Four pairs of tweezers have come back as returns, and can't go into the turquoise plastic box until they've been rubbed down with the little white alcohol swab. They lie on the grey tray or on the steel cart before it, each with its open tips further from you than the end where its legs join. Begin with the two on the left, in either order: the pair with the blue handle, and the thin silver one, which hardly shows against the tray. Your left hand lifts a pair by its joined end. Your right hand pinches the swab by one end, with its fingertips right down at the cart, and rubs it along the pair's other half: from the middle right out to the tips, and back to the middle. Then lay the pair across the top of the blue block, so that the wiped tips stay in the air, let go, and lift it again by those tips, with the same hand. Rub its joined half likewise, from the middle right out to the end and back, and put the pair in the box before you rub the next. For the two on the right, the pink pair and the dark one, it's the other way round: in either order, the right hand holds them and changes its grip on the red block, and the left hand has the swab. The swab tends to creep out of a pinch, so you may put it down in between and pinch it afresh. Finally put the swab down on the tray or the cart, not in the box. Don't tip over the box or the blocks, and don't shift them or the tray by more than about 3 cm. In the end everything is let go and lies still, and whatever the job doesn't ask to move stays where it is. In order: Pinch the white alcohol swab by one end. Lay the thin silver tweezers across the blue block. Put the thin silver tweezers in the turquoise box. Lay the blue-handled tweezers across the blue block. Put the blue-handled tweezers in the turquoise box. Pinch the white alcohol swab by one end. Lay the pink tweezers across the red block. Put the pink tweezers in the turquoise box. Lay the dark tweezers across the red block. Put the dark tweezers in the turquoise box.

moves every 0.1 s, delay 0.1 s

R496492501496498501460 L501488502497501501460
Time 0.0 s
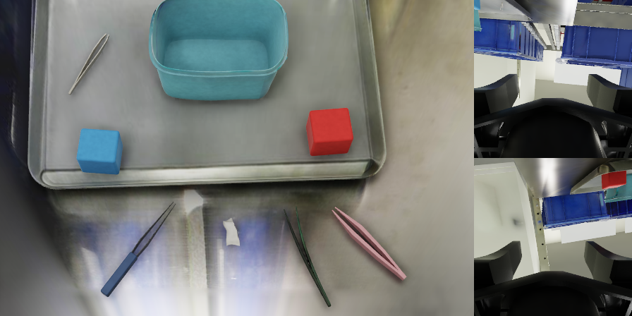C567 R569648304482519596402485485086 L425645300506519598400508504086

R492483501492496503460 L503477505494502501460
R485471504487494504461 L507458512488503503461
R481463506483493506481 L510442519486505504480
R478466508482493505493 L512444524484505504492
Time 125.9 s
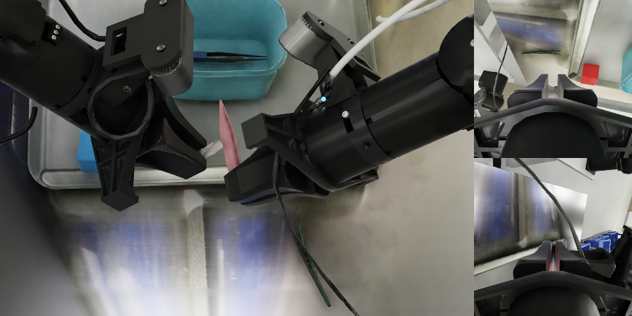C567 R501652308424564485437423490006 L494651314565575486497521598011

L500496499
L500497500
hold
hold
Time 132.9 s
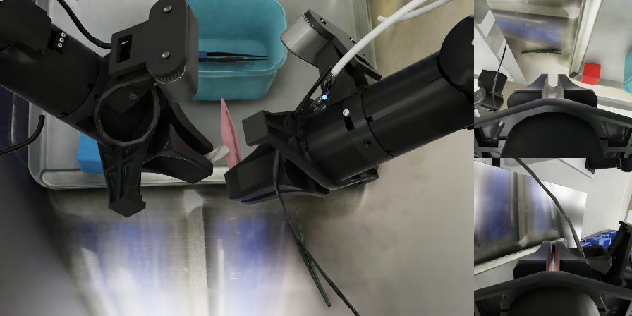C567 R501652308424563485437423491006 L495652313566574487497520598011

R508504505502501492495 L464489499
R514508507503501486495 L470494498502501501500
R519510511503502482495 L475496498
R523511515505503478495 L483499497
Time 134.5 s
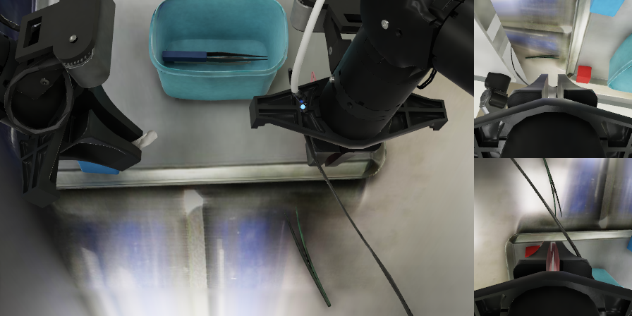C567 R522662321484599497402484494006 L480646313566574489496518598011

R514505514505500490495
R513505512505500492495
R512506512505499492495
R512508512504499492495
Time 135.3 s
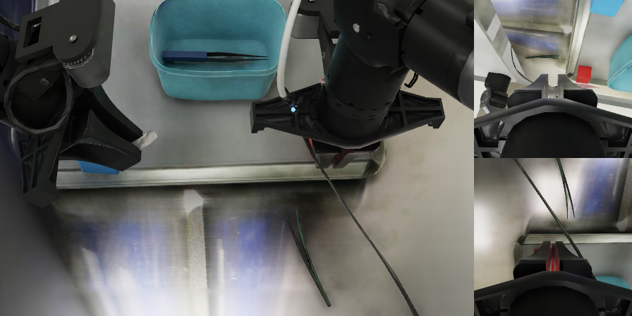C567 R524667323493600495400493495006 L480646313566574489496518598011

R510500511505499495495
R510500510505499495495
R511500510505499495495
R509500509505499496495
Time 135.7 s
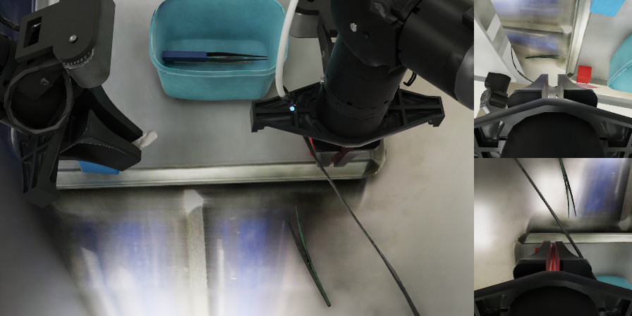C567 R525667323495600496400494495006 L480646313566574489496518598011

R507500507504499497495
R504499505503499498495
R502499502
hold
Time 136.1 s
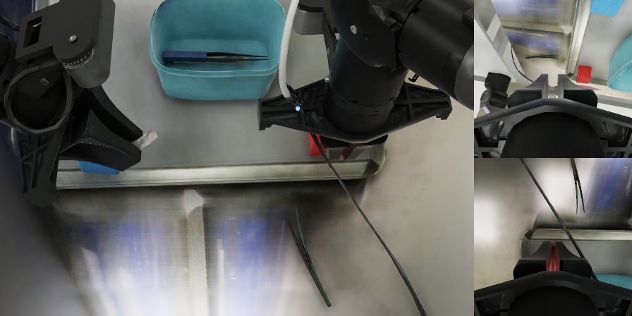C567 R527667325498600499400498494006 L480646313566574489496518598011

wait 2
R499503500
R499506500
R500509500
R500510499
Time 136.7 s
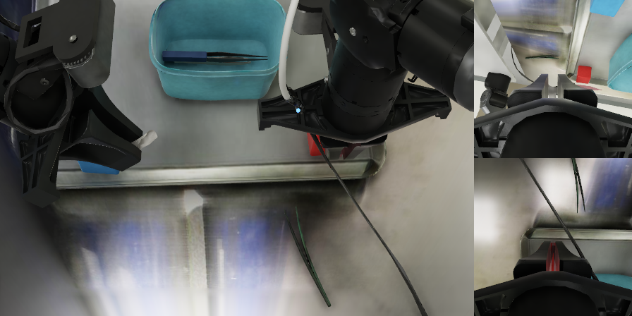C567 R527668325498600500400498494006 L480646313566574489496518598011

R500508500
R500506500
R500505500500500500527
R501505499500500500527
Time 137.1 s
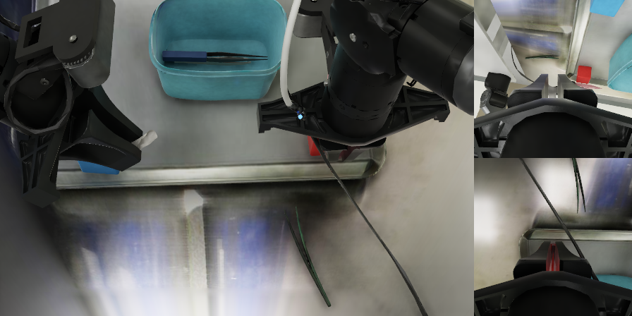C567 R526669325498600500400498494010 L480646313566574489496518598011

R501505499500500500519
R501504499
R500502500
hold
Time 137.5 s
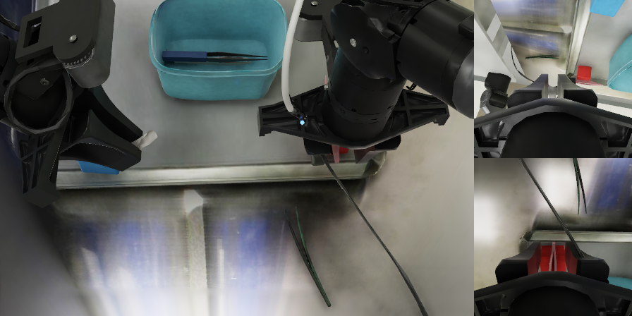C567 R527670325498600500400498494032 L480646313566574489496518598011

hold
R500492505501500500500
R500484509502500500500
R498486523505500500500
R498491531506500500500
R500496527505500500500
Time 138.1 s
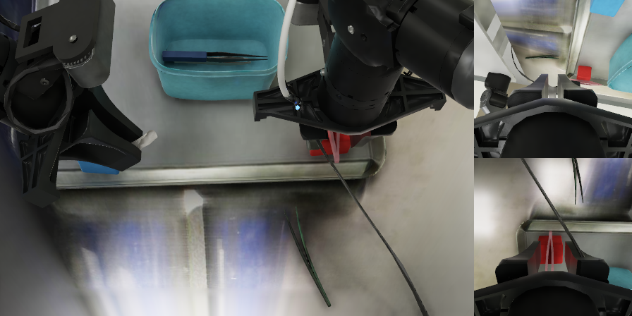C567 R525667329497600504400497493032 L480646313566574489496518598011

R501497525504500500500
R501496524505500500500
R500495524505500501500
R500495522505500501500
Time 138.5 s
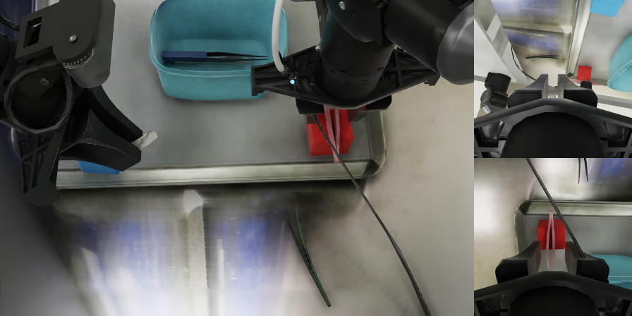C567 R525668336498600507400499494032 L480646313566574489496518598011

R499495520505499501500
R499494515504499501500
R500493514504499502500
R500492514504499502500
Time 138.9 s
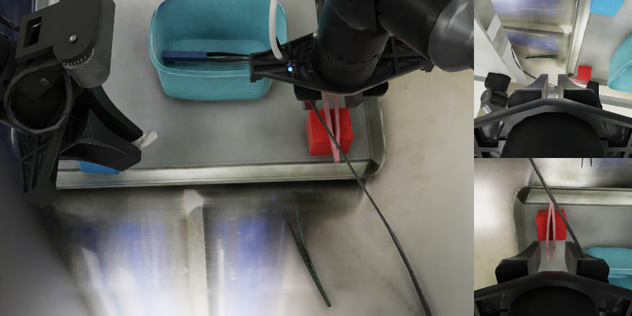C567 R525669340498600509400499494032 L480646313566574489496518598011

R500492516505500502500
R499493516505500502500
R499493515505500501500
R499492512504499501500
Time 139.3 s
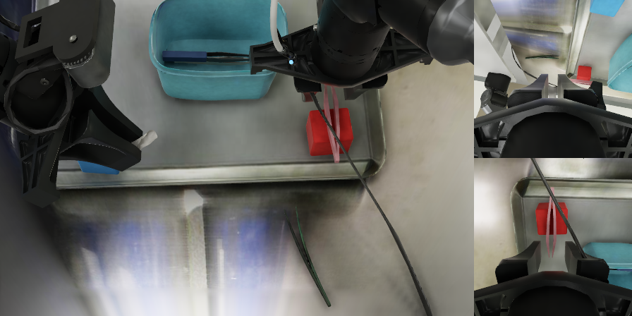C567 R525669342498599510400498494032 L480646313566574489496518598011

R499491510504499501500
R500491508503499502500
R500491508503500502500
R500491507503500501500
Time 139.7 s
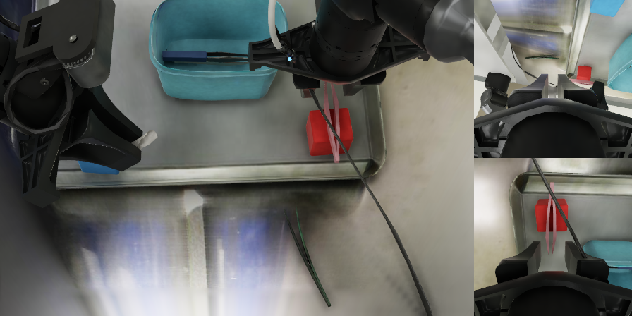C567 R525669343498599511400499494032 L480646313566574489496518598011

R499491507503500502500
R500493505
R501495504
R500495503
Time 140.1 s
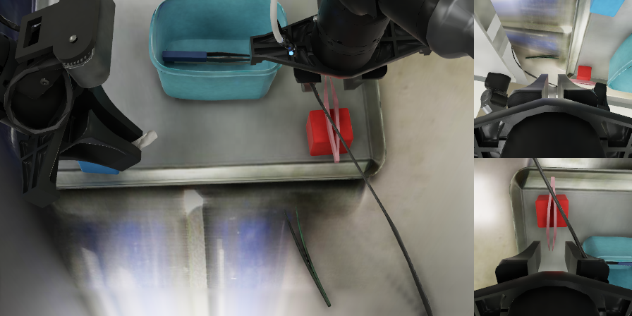C567 R525668344497599512400498494032 L480646313566574489496518598011

R499496501
R499497501
hold
hold
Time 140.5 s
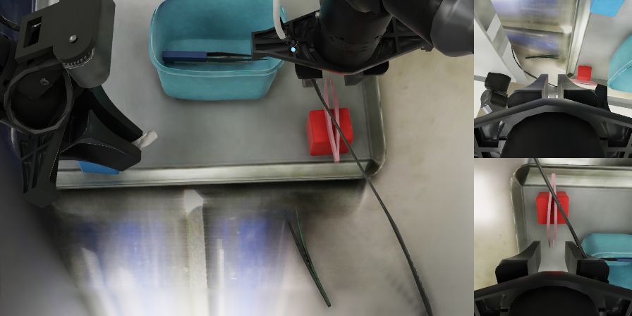C567 R525667345497599514400498494032 L480646313566574489496518598011

hold
R499504500
R500508500500501500500
R500512500
R501516499499502499500
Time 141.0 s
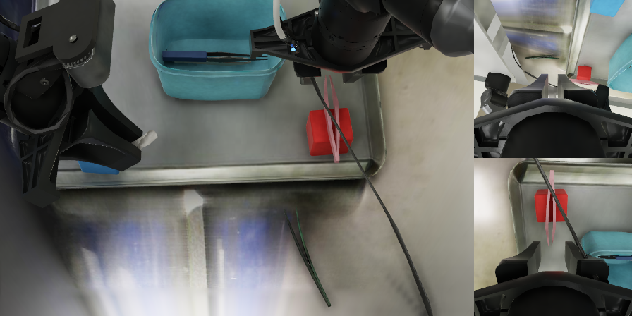C567 R524667346496599515400497494032 L480646313566574489496518598011

R502519498498502499500
R503520498498503498500
R503516498498502498500
R503512498498502498500
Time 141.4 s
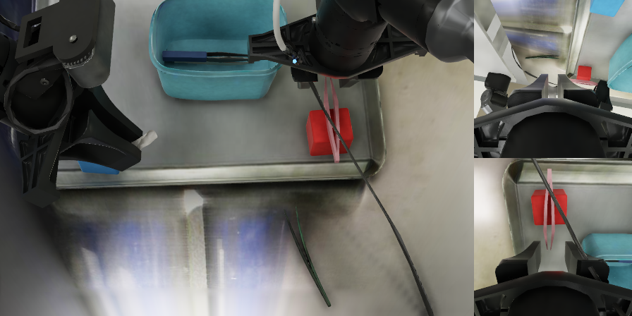C567 R524670346496599515400496495032 L480646313566574489496518598011

R503509497
R503508497
R503508497498501499468
R503508497498501499468
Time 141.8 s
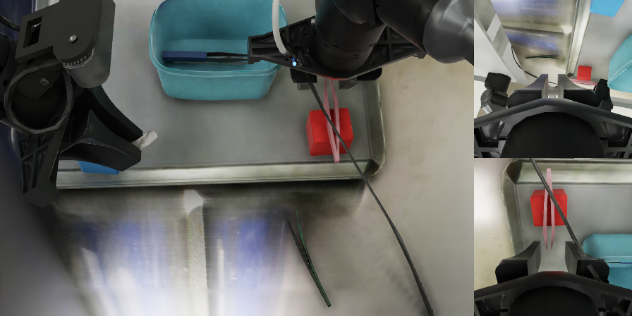C567 R524671346496599515400496495025 L480646313566574489496518598011

R503507498499501499483
R502505498499500499495
R502504498499500499495
R502504498499500499495
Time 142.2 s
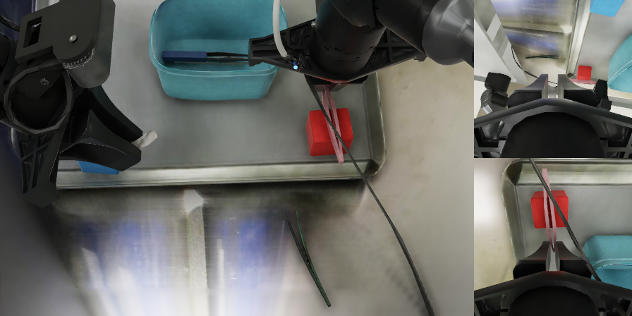C567 R524672346496599515400497496006 L480646313566574489496518598011

R502491498
R501477498500500499495
R495465494500500506495
R486455491501500514495
R485461493502500514495
R480471490501499517495
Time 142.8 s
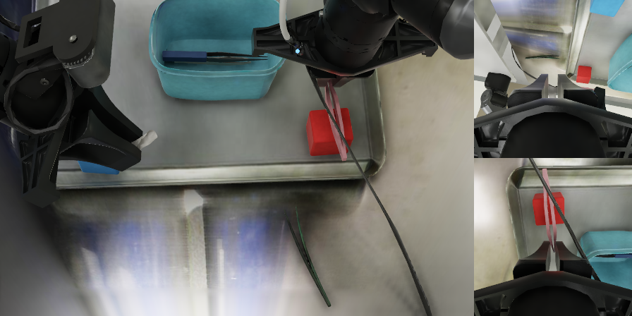C567 R524667345493599514400494497006 L480646313566574489496518598011

R476479487500499520495
R472481485500500525495
R468481486500500528495
R467480487501500529495
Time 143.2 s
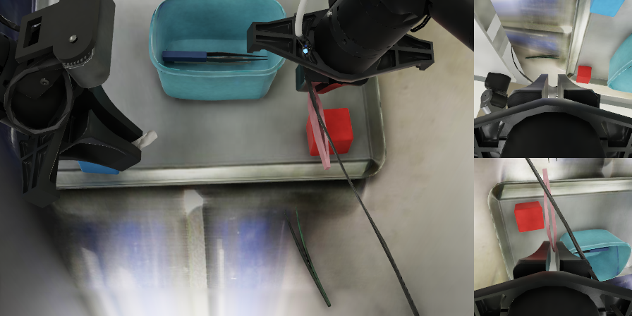C567 R518661339473595512404473498006 L480646313566574489496518598011

R466479487501500529495
R465478487501501529495 L504499503504499501500
R465477488501502530495 L508498505507497501500
R466477489501502529495 L515497510513495502500
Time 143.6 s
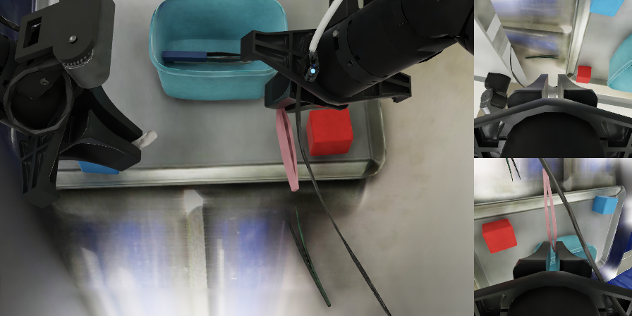C567 R510659333448585510415448499006 L480646313566574490496516599011

R467477490501502529495 L520498513518494502500
R474478494501502523495 L522501515518494502500
R480480498501502517495 L520503514516494502500
R485481500501502513495 L517503514513494501500
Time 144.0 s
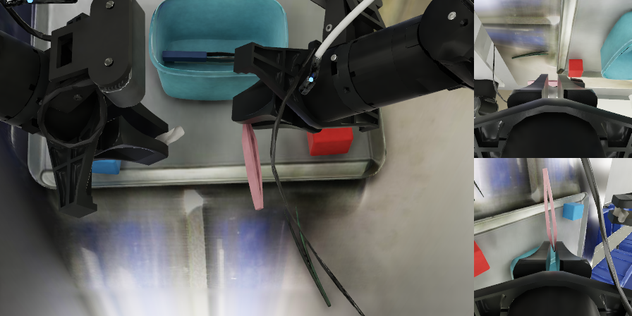C567 R502657329430571510429430501006 L487647315565576504493501600011

R487482500501501511495 L514502513511495501500
R489483500500501509495 L510500513509495501500
R490484501500501508495 L508500512507496500500
R491485501500501507495 L507502511506497500500
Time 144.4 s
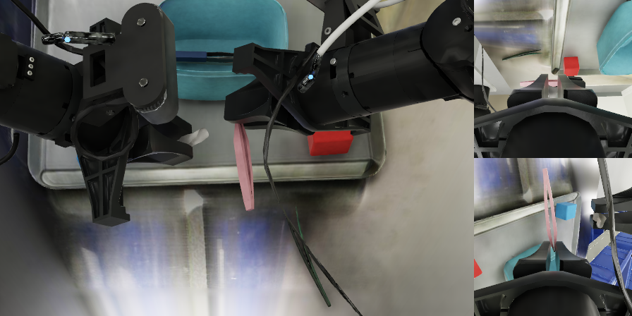C567 R501656329427567511432426501006 L491648316564577510491494599011

R491485501500501507495 L507504510506497500500
R491485501500500507495 L508505510506497500500
R493487501500500506495 L508505511505497500500
R495490501500500504495 L506503511505497500500
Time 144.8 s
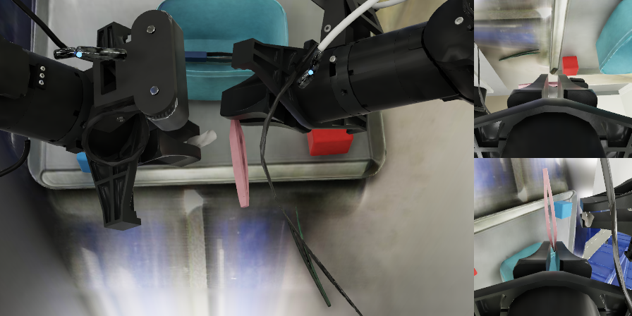C567 R500654329425565513435424501006 L493650316563576513490492599011

R496493500 L504502511504497500500
R497495500 L502501510504498501500
R498497499 L502500510504498501500
R499499498 L502500510504498500500
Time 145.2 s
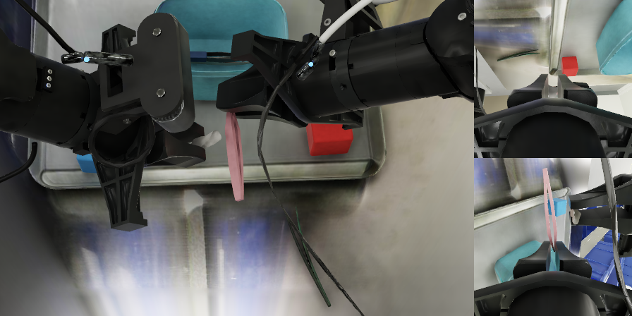C567 R499652330423563513437423501006 L493650316563576513489492599011

L502500510504498500500
L501499509504499501500
L501498506503499500500
L501498504
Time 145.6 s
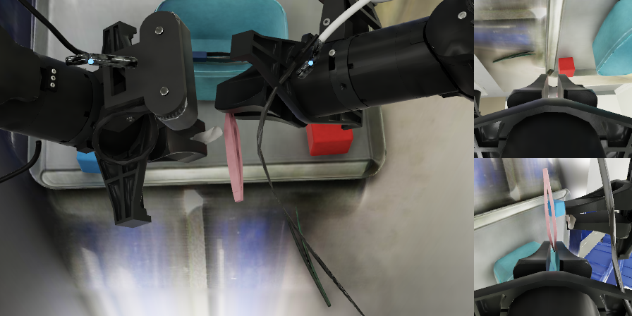C567 R499652329423563513437422501006 L493651317563576515488490599011

L501498503
L500498501
hold
hold
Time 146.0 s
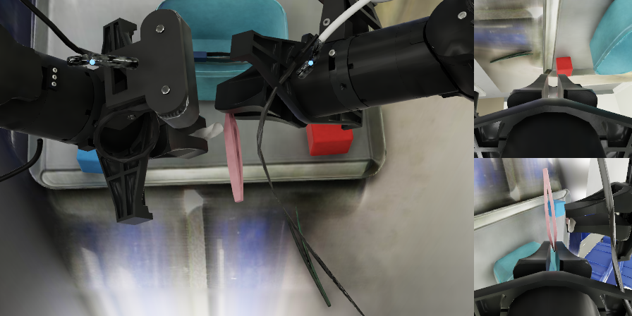C567 R499652329423563513437422501006 L494651318563576517488488599011

L503502499501497500500
L506506498502494500500
L506509497503492500500
L504510497502491500500
L501506498501494500500
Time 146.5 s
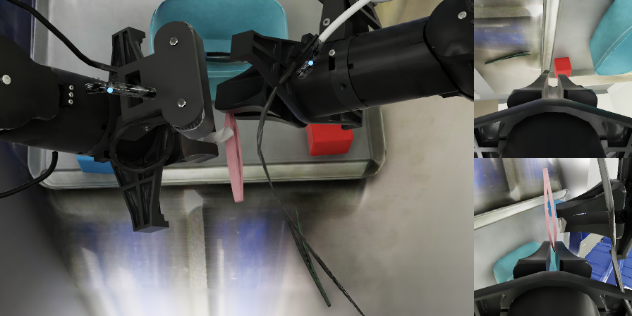C567 R499652329423563513437422501006 L496652318562576521485486598011

L499502499500496500500
L498501498
L498501497
L499503492
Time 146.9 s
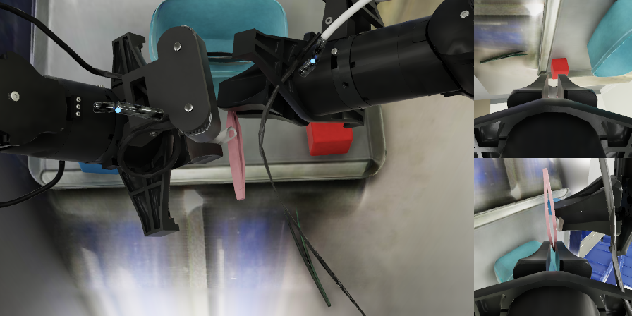C567 R499652330423563513437422501006 L497653318561575525479485597011

L499504486
L500505482
L500506480
L500506479
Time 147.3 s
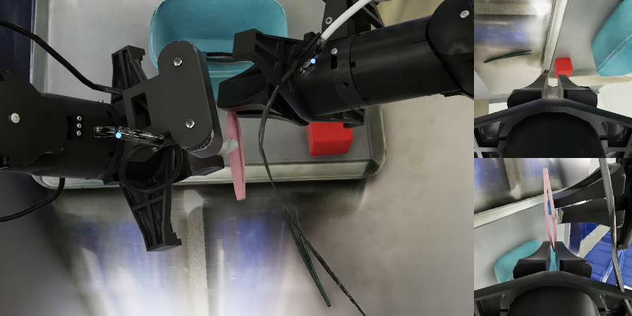C567 R499652330423563513437422501006 L497653315561575526478484596011

L499506479
L498505485
L498505488
L498504490
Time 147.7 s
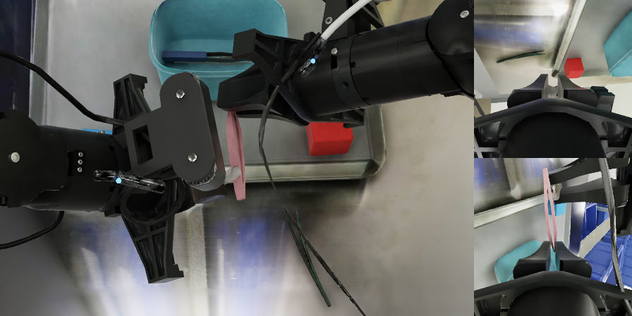C567 R499652330423563513437422501006 L498654309561575525479485597011

L498503490
L498503492
L498503493
L498503493
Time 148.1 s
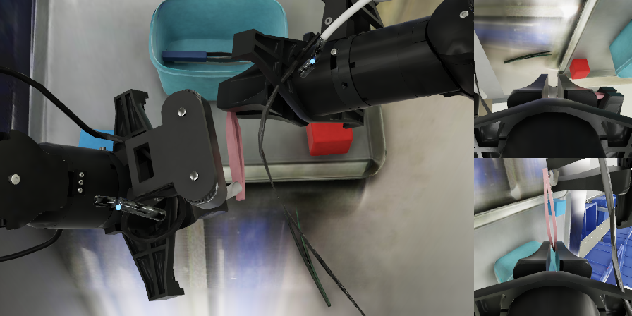C567 R499652330423563513437422501006 L498654306561575525479485597011

L499503493
L498503495
L498502498
L497502500
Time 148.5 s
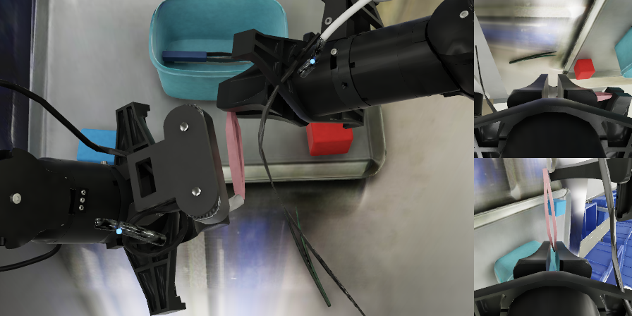C567 R499652330423563513437422501006 L498655303561576524479486597011

L498502501
L497502502
L500500500500500500500
hold
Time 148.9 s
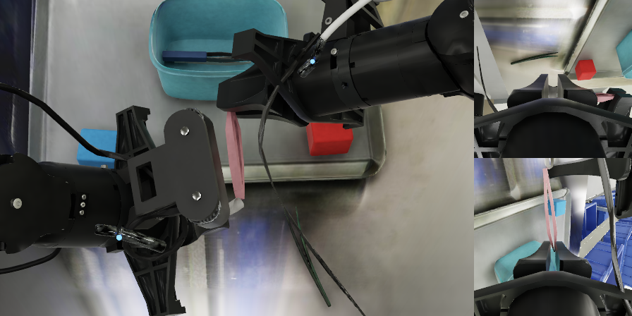C567 R499652330423563513437422501006 L498655302560576524479486597011

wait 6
L499499506
L499498513501500500500
L499497517
L500499520
L501502520
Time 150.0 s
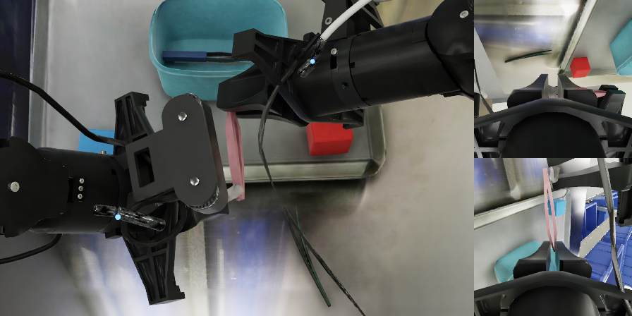C567 R499652330423563513437422501006 L498654306561575526479484596011

L500502519
L500503513
L499503512
L498503511
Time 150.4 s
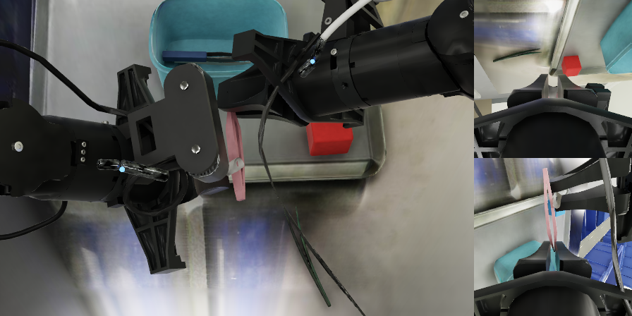C567 R499652330423563513437422500006 L498653311561575526480484597011

L498503512
L498503509
L498503508
L499503508
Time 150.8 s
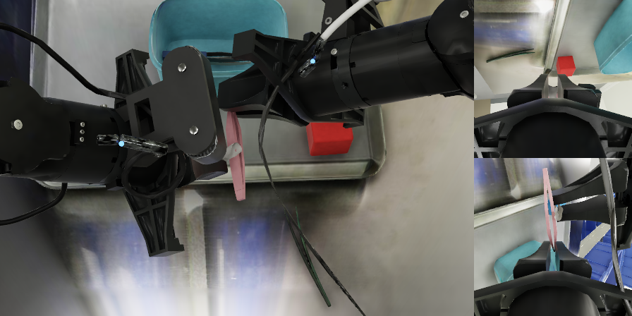C567 R499652330423563513437422501006 L498653314561575526479484596011

L499503509
L499503508
L499503505
L499503502
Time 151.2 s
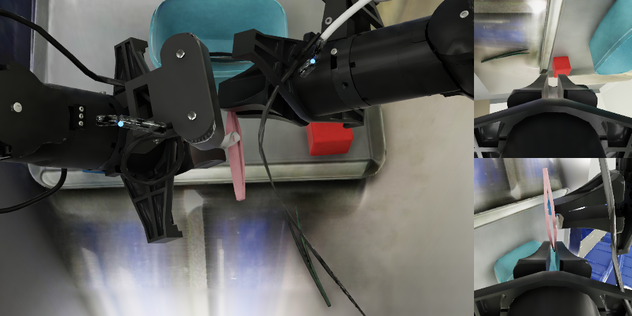C567 R499652330423563513437422501006 L497653317561575526479484596011

L500503501
L500503500
L500500500500500500500
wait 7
L489494497
L478488495
R499496502502498499495 L466488493
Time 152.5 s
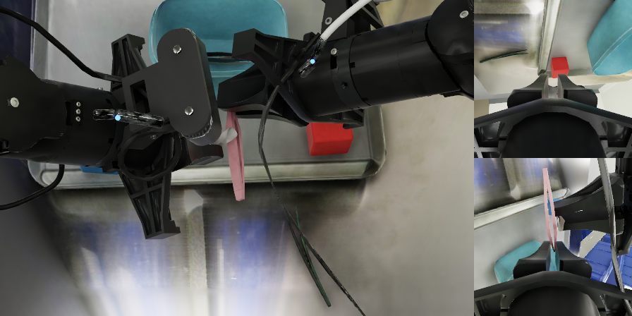C567 R499652330423563513437422501006 L496652318561575526478484596011

R499493504504497498495 L459491491
R498490506505495497495 L456496490
R500493505504496497495 L470498491
R499496507506494495495 L471498490
